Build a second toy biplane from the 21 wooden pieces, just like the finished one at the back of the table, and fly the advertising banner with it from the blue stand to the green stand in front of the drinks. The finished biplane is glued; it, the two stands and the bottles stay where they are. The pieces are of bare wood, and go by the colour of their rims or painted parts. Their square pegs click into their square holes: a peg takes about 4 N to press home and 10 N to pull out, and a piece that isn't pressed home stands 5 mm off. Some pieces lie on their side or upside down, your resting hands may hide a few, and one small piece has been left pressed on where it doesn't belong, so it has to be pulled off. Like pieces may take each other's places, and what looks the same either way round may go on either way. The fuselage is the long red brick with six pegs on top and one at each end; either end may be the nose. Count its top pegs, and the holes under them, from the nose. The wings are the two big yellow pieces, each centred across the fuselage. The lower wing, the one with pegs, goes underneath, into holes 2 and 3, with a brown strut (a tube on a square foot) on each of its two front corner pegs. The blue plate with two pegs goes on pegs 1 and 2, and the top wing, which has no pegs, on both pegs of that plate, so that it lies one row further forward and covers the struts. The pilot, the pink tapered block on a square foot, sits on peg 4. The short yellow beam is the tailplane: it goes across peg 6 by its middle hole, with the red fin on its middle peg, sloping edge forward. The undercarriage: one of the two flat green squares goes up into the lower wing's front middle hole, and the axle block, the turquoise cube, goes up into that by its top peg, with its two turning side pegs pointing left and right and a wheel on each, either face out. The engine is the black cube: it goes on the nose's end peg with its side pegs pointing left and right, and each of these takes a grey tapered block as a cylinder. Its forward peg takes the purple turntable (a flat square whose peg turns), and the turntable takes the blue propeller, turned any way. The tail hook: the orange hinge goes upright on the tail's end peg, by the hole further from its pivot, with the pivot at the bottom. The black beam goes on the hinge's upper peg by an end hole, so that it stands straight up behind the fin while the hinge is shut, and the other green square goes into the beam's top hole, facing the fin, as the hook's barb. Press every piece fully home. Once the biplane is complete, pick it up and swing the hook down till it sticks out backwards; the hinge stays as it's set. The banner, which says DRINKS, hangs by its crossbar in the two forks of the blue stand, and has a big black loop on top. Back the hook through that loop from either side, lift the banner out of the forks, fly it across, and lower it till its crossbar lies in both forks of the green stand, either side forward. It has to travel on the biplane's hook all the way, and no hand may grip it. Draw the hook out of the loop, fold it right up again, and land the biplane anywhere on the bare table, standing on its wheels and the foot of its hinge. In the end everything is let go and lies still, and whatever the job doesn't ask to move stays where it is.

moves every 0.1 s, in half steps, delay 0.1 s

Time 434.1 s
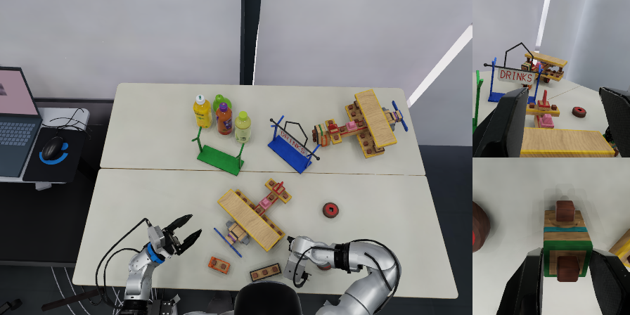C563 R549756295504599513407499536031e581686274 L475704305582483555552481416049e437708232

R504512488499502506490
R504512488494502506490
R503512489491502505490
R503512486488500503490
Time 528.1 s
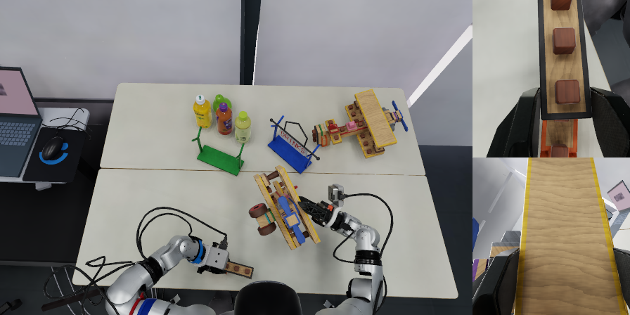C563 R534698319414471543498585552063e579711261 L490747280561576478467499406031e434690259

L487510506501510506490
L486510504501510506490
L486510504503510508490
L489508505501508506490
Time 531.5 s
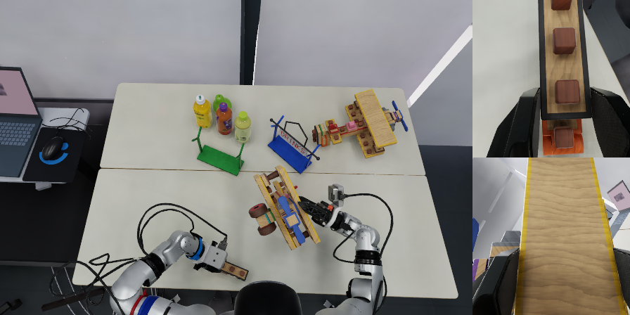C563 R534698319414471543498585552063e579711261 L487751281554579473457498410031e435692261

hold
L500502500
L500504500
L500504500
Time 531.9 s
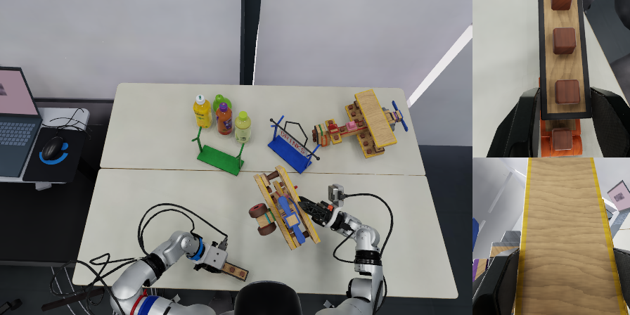C563 R534698319414471543498585552063e579711261 L487751281554579472457497410031e435693261

L499504503
L499504503
L499504503
L498506501
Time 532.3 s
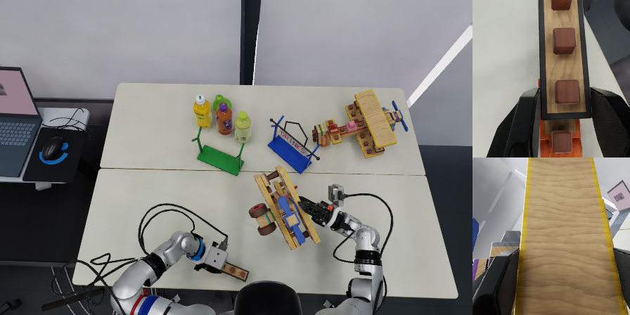C563 R534698319414471543498585552063e579711261 L487752280554579472457497410031e436693261

L498506501
L498506501
L498506501
L498506501
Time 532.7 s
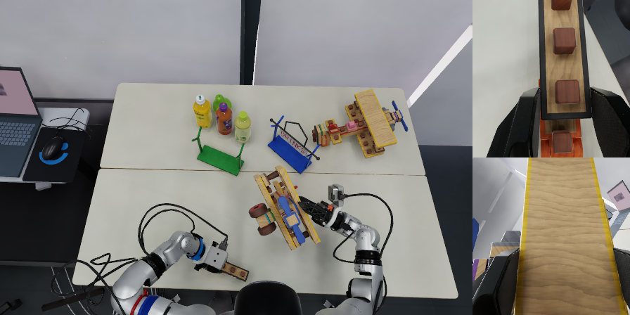C563 R534698319414471543498585552063e579711261 L487752281555579472457498410031e436693261

L498506501
L497506499
hold
hold
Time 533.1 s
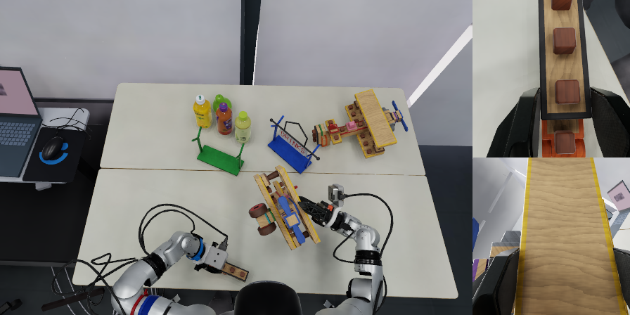C563 R534698319414471543498585552063e579711261 L487753280554579472457497410031e436693261

hold
L498504501
L497508499
L496514498499500503490
L496516498
L495514496
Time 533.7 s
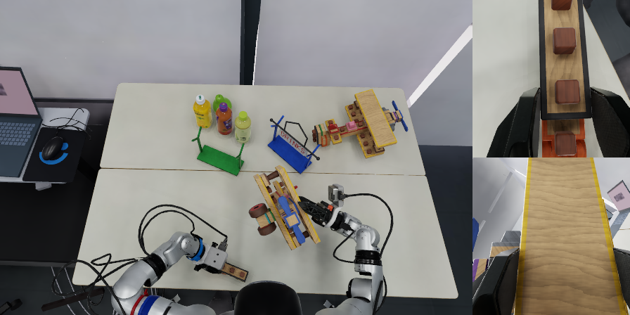C563 R534698319414471543498585552063e579711261 L487753280554579472458497409031e436694261

L496512498
L496510498
L496510498
L496510498
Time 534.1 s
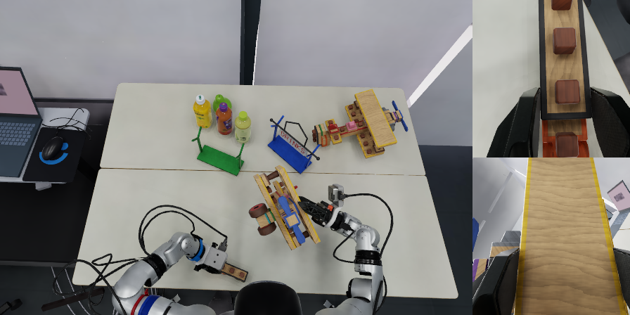C563 R534698319414471543498585552063e579711261 L486754280554579472457497410031e436694261

L498508497
L498508497
L498508497
L498508497
L496508498
L498508497
L499504498
L500502500500500500490
R503502501499494487490 L500490500
R506504501499490472490 L498480501
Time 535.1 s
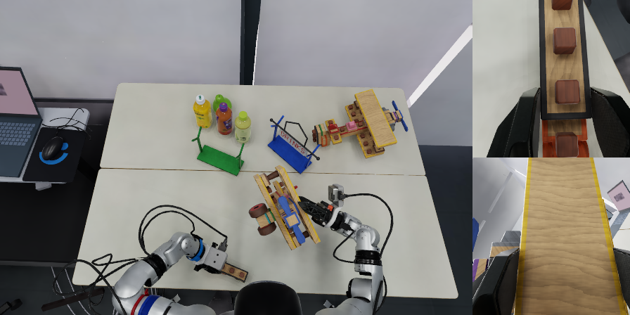C563 R534698319414471543498585552063e579711261 L486754280554579472457498410031e436694261

R508510502496488460490 L500472500
R507518500493488458490 L504466502
R507518500493488455490 L506468501
R507518500493490455490 L506470501
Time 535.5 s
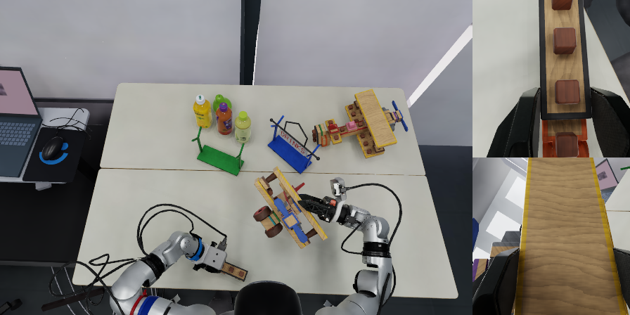C563 R534699319407491536512584553063e582703265 L486751281554580473458498409031e435692260

R510520501498492454490 L508470502503502498490
R511520503499492453490 L506470501506504499490
R514518503502492454490 L507470503508506497490
R514518503504494453490 L508470502510508496490
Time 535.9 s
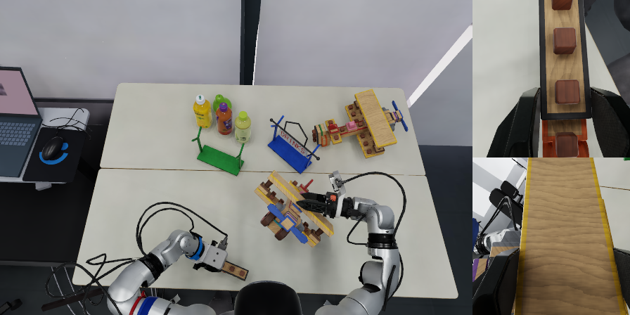C563 R534701318405513530528579555063e583696268 L487748281554580474457500410031e435690260

R517520504507496454490 L508470502512510497490
R517520504509496454490 L508470502512510497490
R515516505512496455490 L511470503512510497490
R518516506514498454490 L509470504512510497490
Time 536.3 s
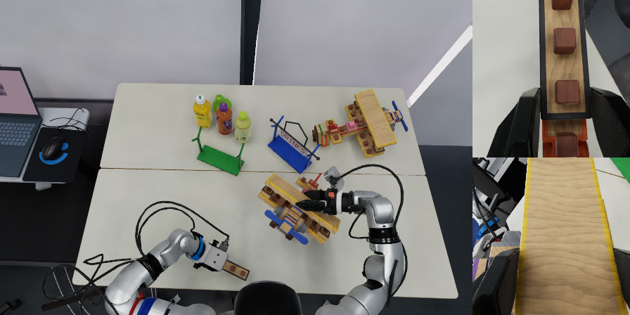C563 R535704318411537525544565562063e583688271 L488743282553581477452506412031e434687259

R519516507518498453490 L508470502515512498490
R521516511521500454490 L508472502515512498490
R522514512524500455490 L510472501515512498490
R521510515527502455490 L509474504515512498490
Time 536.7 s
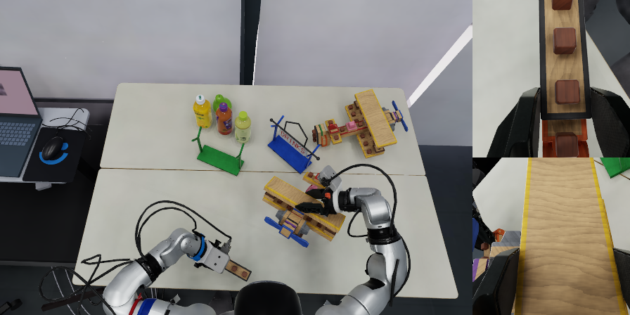C563 R537706318420555526554546570063e583685271 L489739282553582480447513416031e434685259

R523510514529502456490 L509472504515512498490
R524510516530504458490 L509472504516512499490
R525508518533504458490 L508474505516512499490
R524506520534504460490 L508474505516512499490
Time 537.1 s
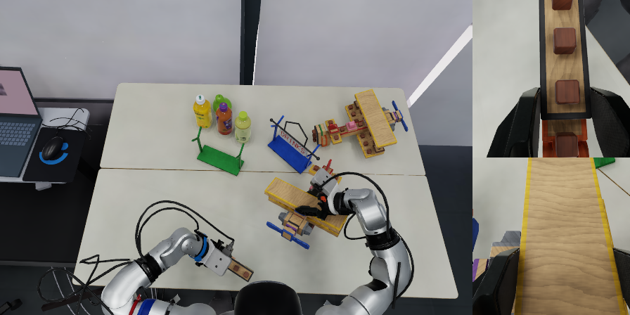C563 R538709318433567531559522578063e584683270 L491735283553583483442521421031e434683258

R527504521537506461490 L508476505516512499490
R528500523538506462490 L509474504518512498490
R528498523541506463490 L509474504518514498490
R527496525542506462490 L510474505518512498490
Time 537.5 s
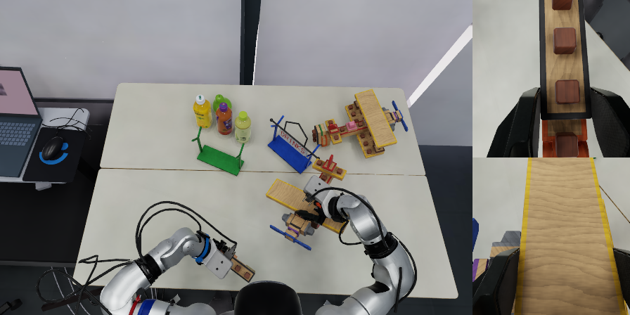C563 R540712318445573541558498582063e586683268 L492731283552584487437528427031e434682258

R528494527545506463490 L510476505518512498490
R530492529546506464490 L510476505516512499490
R531490530547506466490 L509476506516512499490
R529486532550506467490 L509476506516512499490
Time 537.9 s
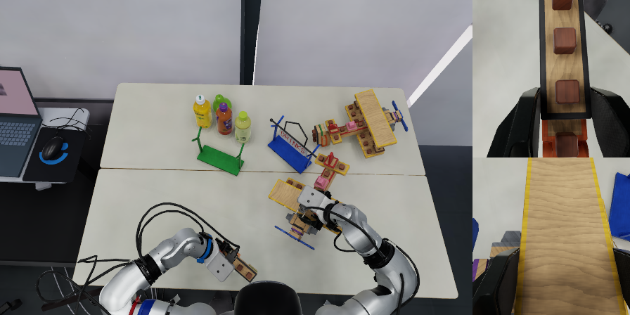C563 R542715318458574552552473581063e587684266 L494727284552585491433535435031e434681258

R527482533553506467490 L509478504515514498490
R530480533553506467490 L510478505518514498490
R530478533555506468490 L512478504518514498490
R528476534555504468490 L512478504518512498490
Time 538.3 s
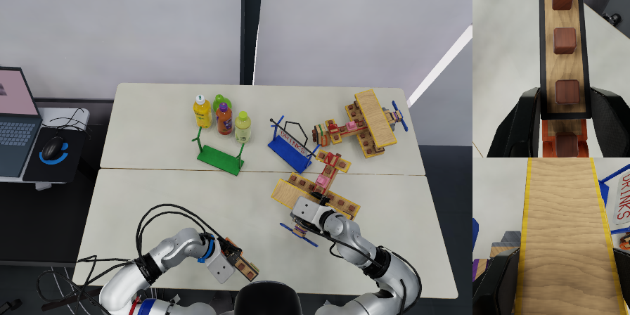C563 R544717320466569564545452576063e588685264 L496724285553585494429540442031e435681259

R529480532554504469490e509498480 L512478504517512497490
R527476533555502468490 L511478507517512497490
R528476530555502468490 L511478507518512498490
R522476529555500468490 L513478506518512498490
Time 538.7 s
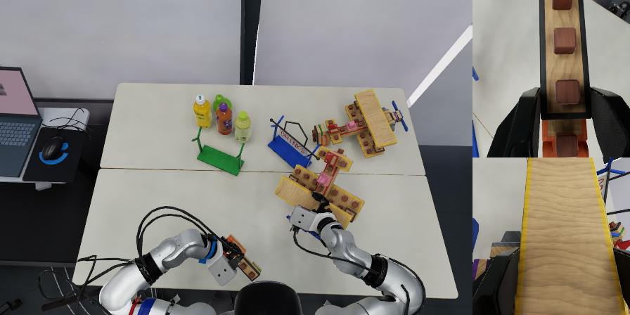C563 R547718322474558577533430563063e590685260 L498721286554584499426546451031e435680259

R524472527555500468490 L511480507518512498490
R525468529557500467490 L511480507516512499490
R530470529557500467490 L511482507516512499490
R531470528555500468490 L511482507515512498490
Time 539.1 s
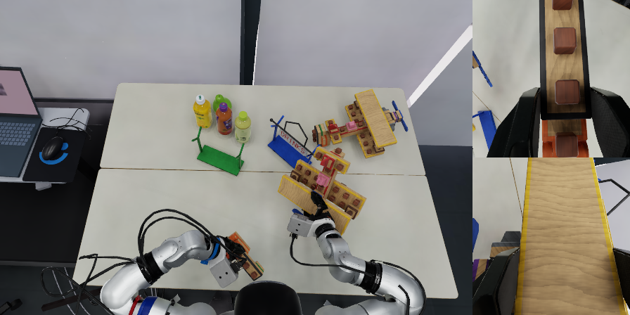C563 R549719325479543588516413546063e590687258 L501717287555584503423552463031e435680260

R527468525545502474490 L506488506511508498490
R521466522544500475490 L506488506512508500490
R517466520547496473490 L507486507513508499490
R513464518545496477490 L507486507513506499490
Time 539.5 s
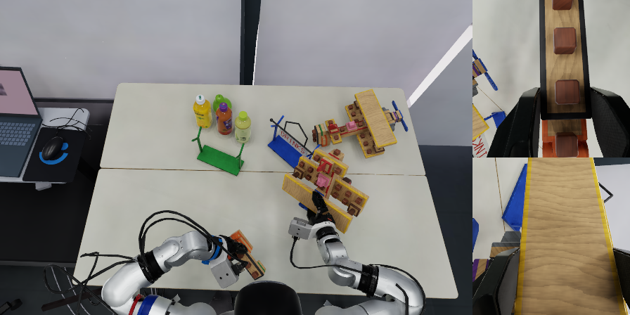C563 R552719327482532593503406533063e591687257 L502715288556583506421555471031e436680262

R510466513544494475490 L506486506513508499490
R509468511546492472490 L509484506513510499490
R509466511542494476490 L509486506511508498490
R505466509534496486490 L504492507506502499490
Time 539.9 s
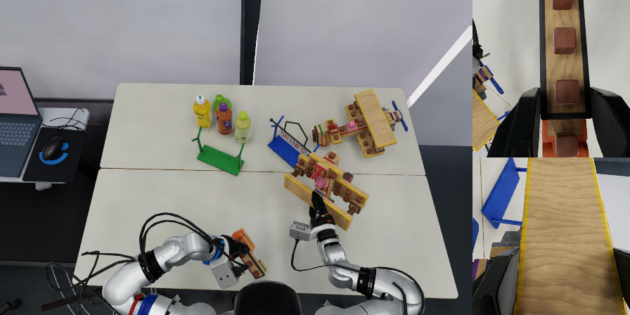C563 R553719328480521596490402519063e591688257 L504713288557582508420557479031e436680262

R505466509526500493490 L500496507
R505466509523500495490 L500496504
R505464509523500495490 L500496504
R508462509523500495490 L500496504
